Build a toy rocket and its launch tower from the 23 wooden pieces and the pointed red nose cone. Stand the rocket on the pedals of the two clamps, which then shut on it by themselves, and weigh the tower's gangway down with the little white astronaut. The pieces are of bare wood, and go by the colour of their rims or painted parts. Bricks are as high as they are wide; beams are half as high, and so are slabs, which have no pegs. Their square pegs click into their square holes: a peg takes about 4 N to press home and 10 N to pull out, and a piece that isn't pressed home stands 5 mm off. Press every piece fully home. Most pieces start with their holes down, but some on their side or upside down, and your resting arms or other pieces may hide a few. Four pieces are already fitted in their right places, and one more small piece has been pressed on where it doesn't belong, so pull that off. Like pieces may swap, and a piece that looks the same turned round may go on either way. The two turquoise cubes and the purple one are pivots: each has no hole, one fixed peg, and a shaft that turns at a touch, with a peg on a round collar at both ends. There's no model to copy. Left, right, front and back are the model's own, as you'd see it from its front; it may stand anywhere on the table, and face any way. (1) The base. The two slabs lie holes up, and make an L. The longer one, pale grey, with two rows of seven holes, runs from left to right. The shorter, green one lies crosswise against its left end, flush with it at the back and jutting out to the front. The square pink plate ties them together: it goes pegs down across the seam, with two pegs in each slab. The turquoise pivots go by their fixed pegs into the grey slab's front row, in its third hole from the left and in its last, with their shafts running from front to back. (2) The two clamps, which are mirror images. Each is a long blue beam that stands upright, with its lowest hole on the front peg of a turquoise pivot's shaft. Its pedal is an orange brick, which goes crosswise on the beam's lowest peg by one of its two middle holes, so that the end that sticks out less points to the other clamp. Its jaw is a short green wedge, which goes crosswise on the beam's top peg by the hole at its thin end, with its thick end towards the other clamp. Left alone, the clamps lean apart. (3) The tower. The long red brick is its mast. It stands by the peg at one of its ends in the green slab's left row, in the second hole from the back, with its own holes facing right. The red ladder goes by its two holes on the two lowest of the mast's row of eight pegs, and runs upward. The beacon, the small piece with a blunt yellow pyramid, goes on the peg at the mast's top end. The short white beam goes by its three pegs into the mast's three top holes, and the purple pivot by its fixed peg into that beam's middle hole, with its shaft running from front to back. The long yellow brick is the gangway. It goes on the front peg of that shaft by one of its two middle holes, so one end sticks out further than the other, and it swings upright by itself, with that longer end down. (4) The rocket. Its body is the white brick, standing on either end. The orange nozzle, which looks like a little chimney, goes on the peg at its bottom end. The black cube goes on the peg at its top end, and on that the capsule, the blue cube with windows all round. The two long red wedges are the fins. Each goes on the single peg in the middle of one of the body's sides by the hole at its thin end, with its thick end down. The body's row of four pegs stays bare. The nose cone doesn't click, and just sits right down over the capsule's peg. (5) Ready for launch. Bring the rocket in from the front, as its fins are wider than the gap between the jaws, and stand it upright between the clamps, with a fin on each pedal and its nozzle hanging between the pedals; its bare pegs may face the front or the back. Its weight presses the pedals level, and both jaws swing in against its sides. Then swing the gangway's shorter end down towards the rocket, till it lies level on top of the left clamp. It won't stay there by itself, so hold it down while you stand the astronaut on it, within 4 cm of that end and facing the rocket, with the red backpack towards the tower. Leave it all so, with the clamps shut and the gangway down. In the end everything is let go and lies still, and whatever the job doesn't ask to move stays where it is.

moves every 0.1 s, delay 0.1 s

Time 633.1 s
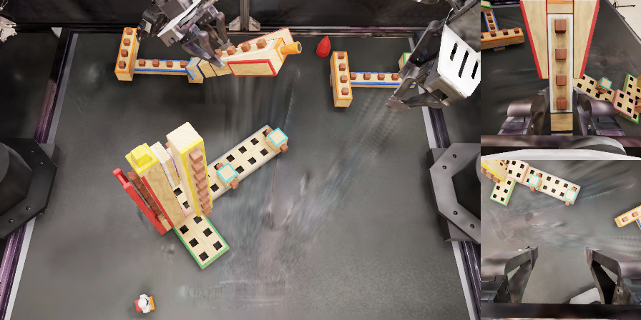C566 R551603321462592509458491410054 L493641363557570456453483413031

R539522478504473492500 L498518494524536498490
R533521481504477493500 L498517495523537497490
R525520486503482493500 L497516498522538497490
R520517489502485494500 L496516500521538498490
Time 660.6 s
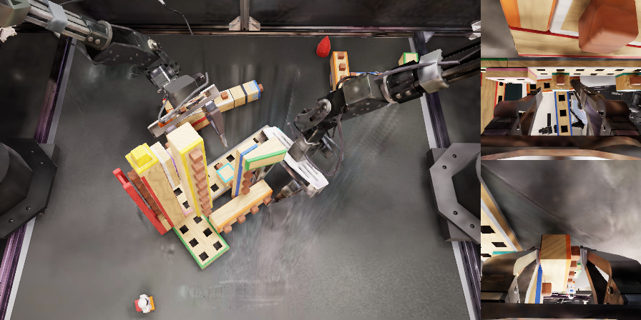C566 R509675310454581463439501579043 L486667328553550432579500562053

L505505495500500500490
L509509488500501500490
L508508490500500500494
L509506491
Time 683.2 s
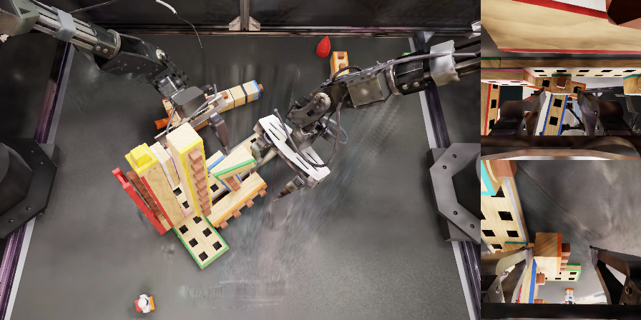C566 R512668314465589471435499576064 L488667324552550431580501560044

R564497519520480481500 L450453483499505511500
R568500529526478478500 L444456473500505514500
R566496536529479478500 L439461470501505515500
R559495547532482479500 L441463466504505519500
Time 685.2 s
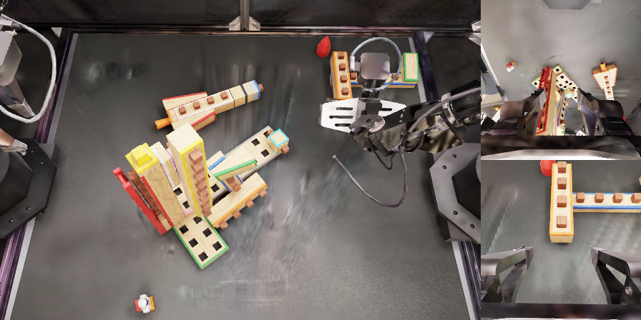C566 R555666358502570571400501501064 L428611311532595499500501600044

L509501501
L508502501
L508502501
L506501501
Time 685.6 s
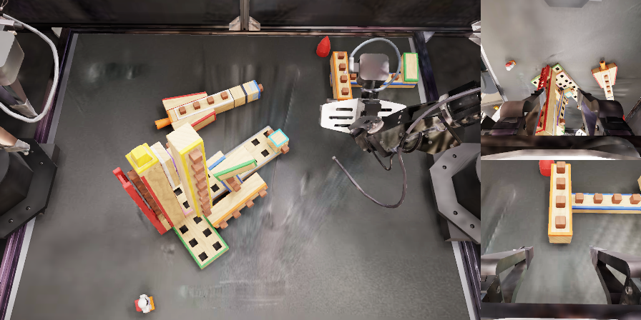C566 R555667358502570571400502501064 L428611311532595499500501600044

L504500501
L502500500
hold
hold
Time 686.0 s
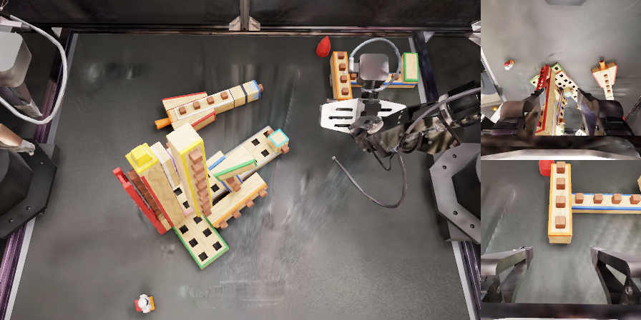C566 R555667358502570572400502501064 L430611311532595500499500600044

hold
R499505506
R499512512
R500510511
R501509512
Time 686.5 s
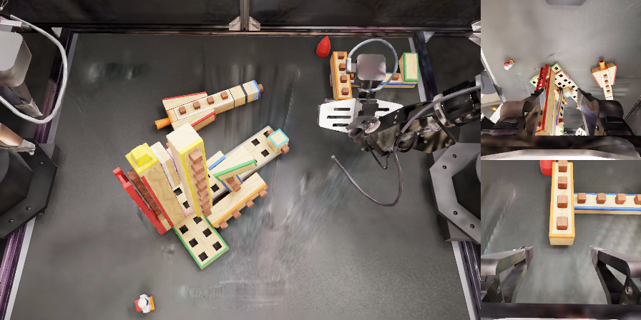C566 R555669360502570572400502501064 L430611311532595500499500600044

R501509511
R501510511
R501509509
R501506507
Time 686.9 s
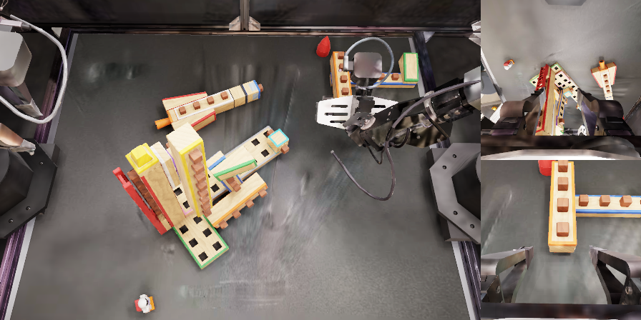C566 R554672363502570572400502501064 L430611311532595500499500600044

R502505507
R501505506
R502506507
R502506507
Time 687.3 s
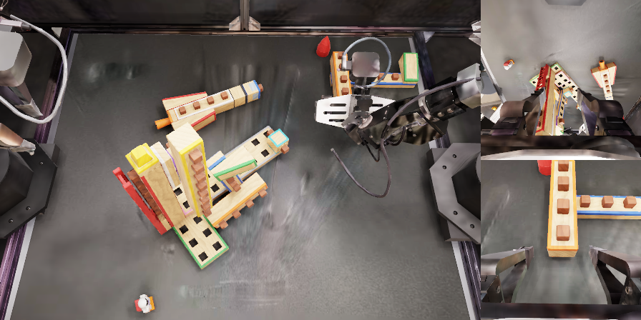C566 R554674365502570572400502501064 L430611311532595500499500600044

R502504505
R501502502
hold
hold
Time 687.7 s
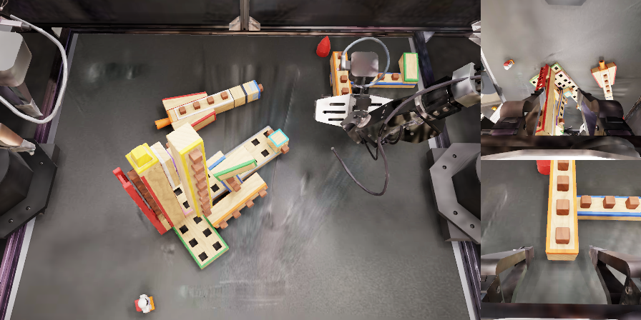C566 R555675366502570572400502501064 L430611311532595500499500600044

hold
R501500501499500501460
R501500501500500501460
R501500500500500501460
R502499500500500500470
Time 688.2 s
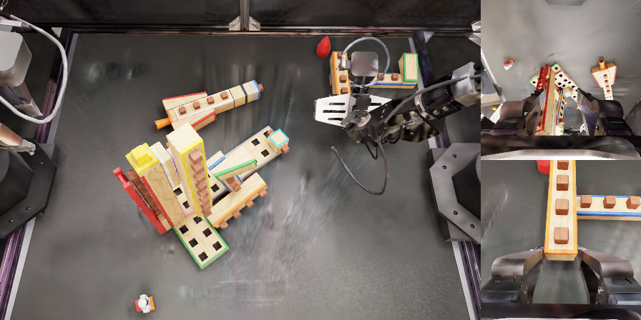C566 R554675366501570571400501501031 L430611311532595500499500600044

R502500500500500499470
R502499500500500500470
R502500500
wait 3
R497488501
R493476502500499500490
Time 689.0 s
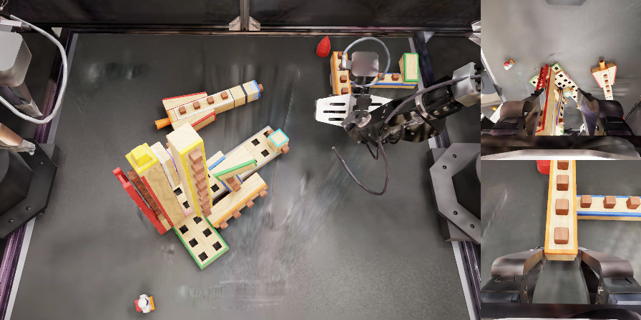C566 R555675366501570571400502500031 L430611311532595500499500600044

R476464503499497499490
R459457503498495499490
R439461502495492499490
R426467500493489498490
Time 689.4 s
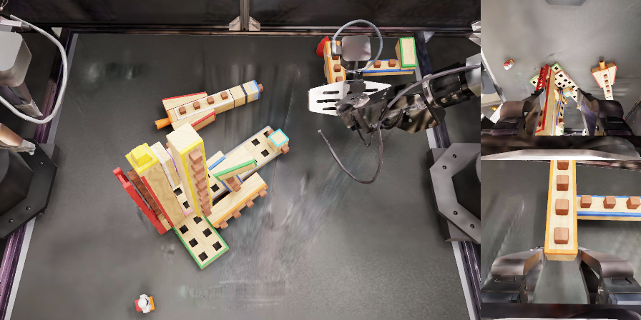C566 R548665367501572569400507495031 L430611311532595500499500600044

R420472498492486498490
R418474496492484499490
R418473493492483500490
R418472491492481501490
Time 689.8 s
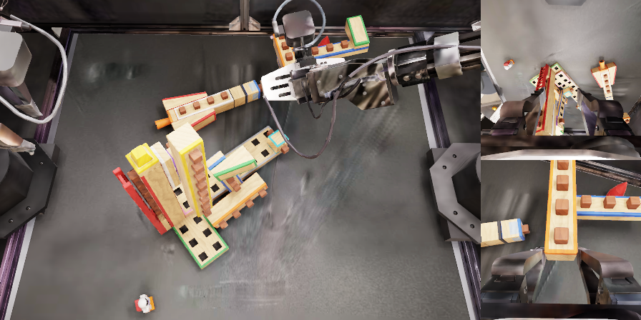C566 R523656366494579561403511476031 L430611311532595500499500600044

R417471487493478502490
R417472484493476504490
R415480482495475506490
R414489481496474507490
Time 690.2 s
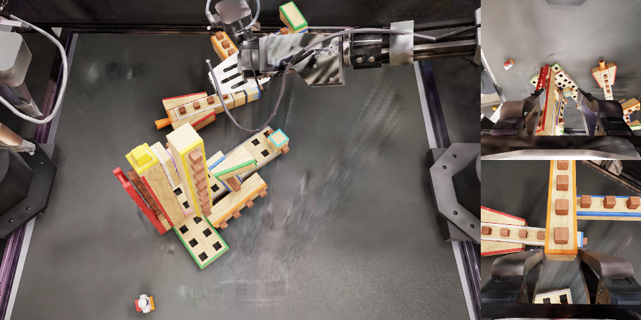C566 R497649363480585549414508450031 L430611311532595500499500600044

R413501480498473509490
R413507478499472510490
R414511477501472512490
R415512475502472513490
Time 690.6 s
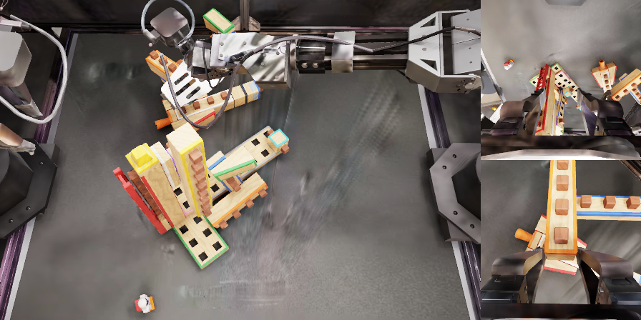C566 R470655359462585536434503425031 L430611311532595500499500600044

R420511476504473515490
R425511476506474516490
R439512479505480515490
R451513480504484514490
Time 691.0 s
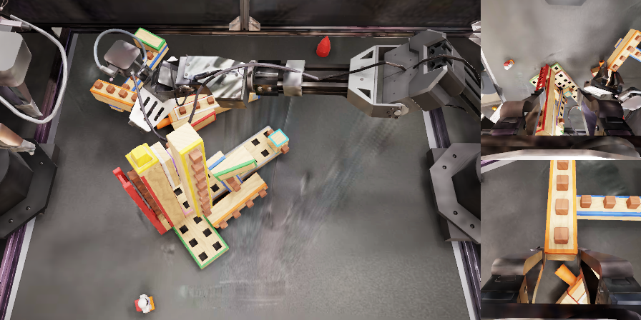C566 R447666353444579524460500408031 L430611311532595500499500600044

R465509485503490511490
R474504488503493510490
R480492490502495509490
R486490490501497506490
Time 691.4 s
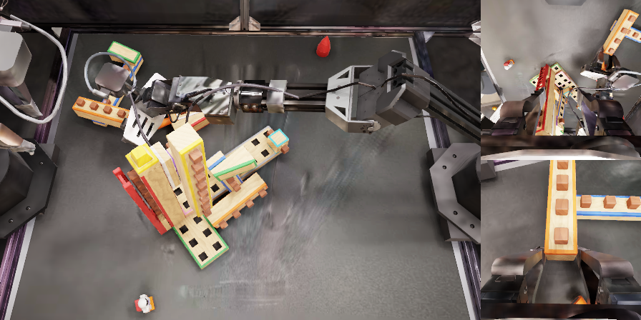C566 R438674351436574520471501404031 L430611311532595500499500600044

R489487491500498505490
R490488491500498504490
R490487491500498504490
R491487491500498504490
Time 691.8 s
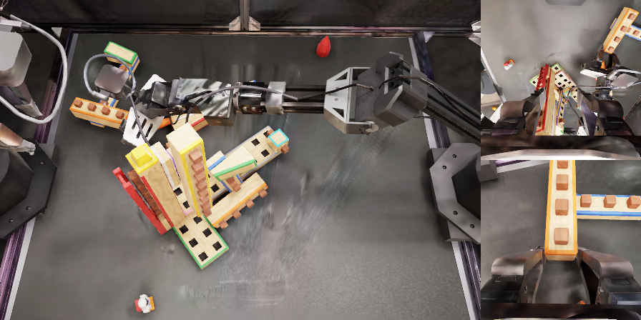C566 R437675351435573520472501404031 L430611311532595500499500600044

R492487490500499504490
R493489493500499503490
R495489496
R498493502
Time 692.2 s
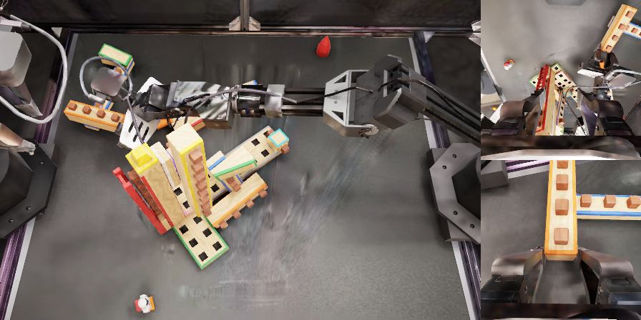C566 R435673348433572519473500404031 L430611311532595500499500600044

R500496504
R501498504
R501498504
R500498502
R500498503
R501499503
R500498503
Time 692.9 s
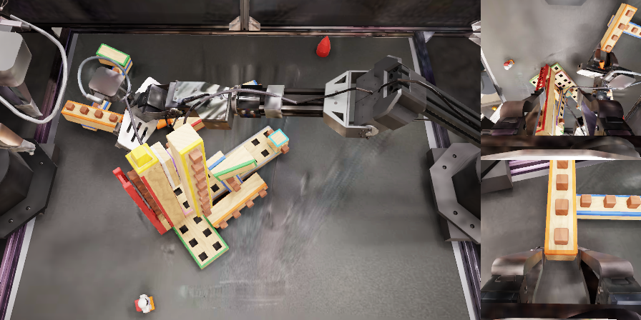C566 R435672348432571519473500404031 L430611311532595500499500600044

R501499503
R500498501
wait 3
R499500500501499500490
R500503501
R499503501502499500490
R499506502
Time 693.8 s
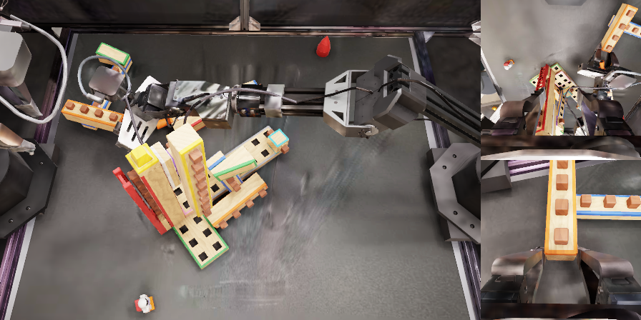C566 R435672349432571519474500404031 L430611311532595500499500600044

R499507500
R500512500
R500513500
R500515500
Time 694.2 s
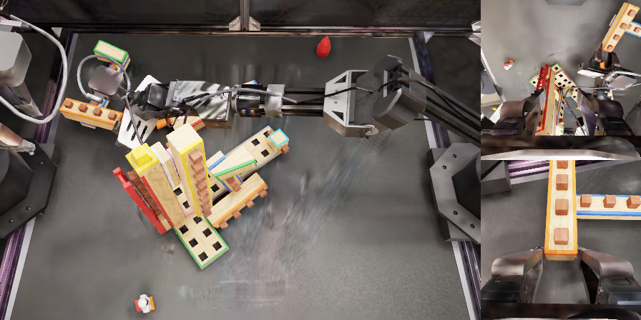C566 R434672349431570520474502403031 L430611311532595500499500600044

R501518499
R501519498
R502517499
R502514499
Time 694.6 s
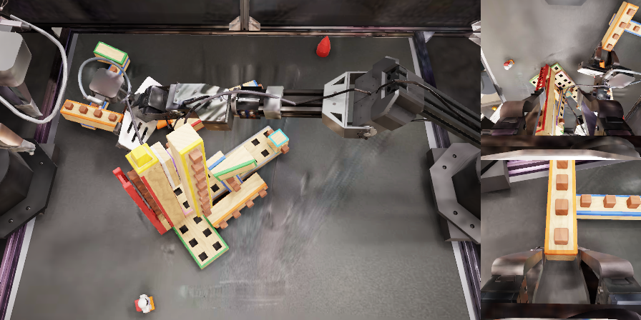C566 R434673349431570520474502403031 L430611311532595500499500600044

R502514499
R503514499
R503515497
R503514499
R502512499
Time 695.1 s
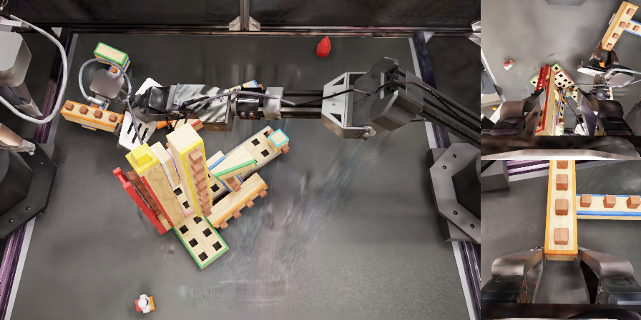C566 R434675349431570520474502403031 L430611311532595500499500600044

R501508499
R501505499
R500500500
R500500500
hold
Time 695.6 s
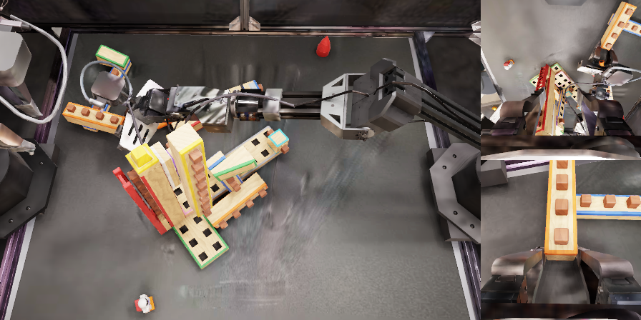C566 R434676349432570520474502403031 L430611311532595500499500600044

hold
hold
R500500500500500500524 L501500501501500500515
R500500500500500501524 L500501500500501501515
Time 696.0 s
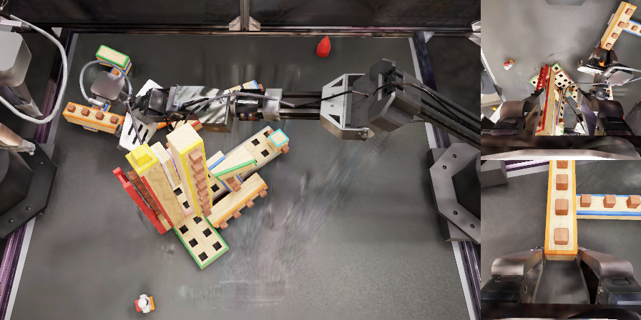C566 R434676349432571520474501404033 L430611311532595501499500600047

R500500500500500500520 L500500500500500500509
hold
hold
R499496499
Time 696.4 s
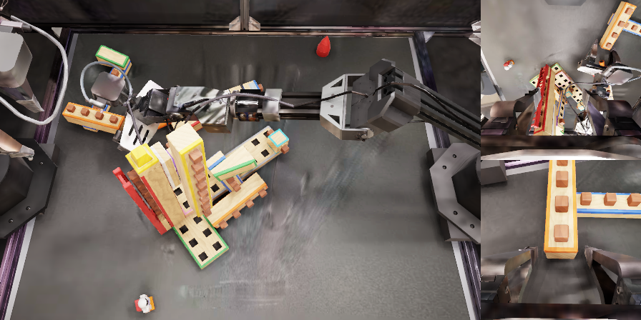C566 R435676349432571520474502404054 L430611311532595501499500600058

R499497500
R499496500
hold
R504492499
R509486496
R518467494
R525450494
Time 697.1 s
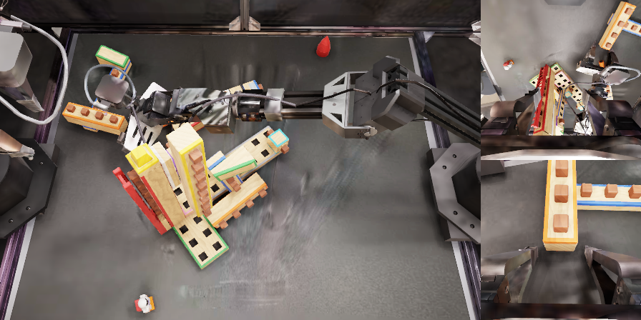C566 R437677349434572519474502403054 L430611311532595501499500600058

R529434495
R531426497
R534424498
R536425499
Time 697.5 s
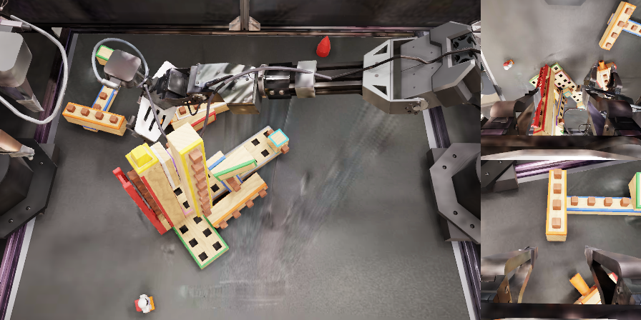C566 R447657347433571520474502403054 L430611311532595501499500600058

R542429497 L506508506502502502500
R546434495500500499500 L511516513503503504500
R552442488499499497500 L516530526504504507500
R556450481499498495500 L517541534505504510500
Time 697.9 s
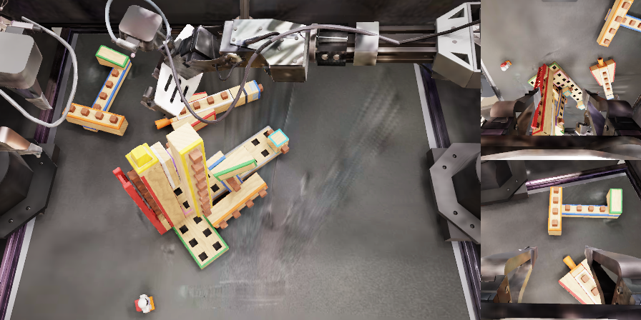C566 R461633345432571519475502403054 L433613313531595502503497600058

R560458474498497493500 L513553543505505512500
R562466468498496491500 L509558547504506513500
R564471464498495491500 L500561550501506513500
R567476465498494490500 L492563549500507513500
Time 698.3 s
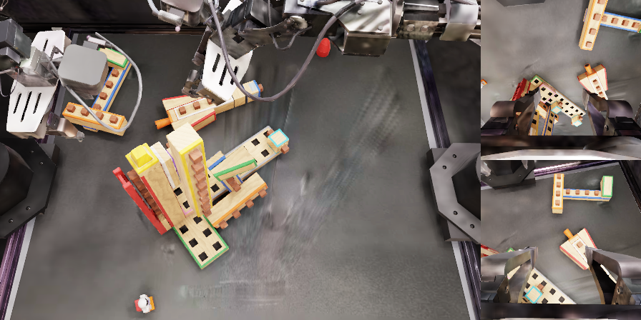C566 R481617338438576516477502403054 L438630328518598507513491599058

R568481467498494490500 L484560543498507511500
R570486471498495490500 L479556538497506510500
R571492471498495490500 L476548530496505508500
R572495473499494489500 L476542523496504507500
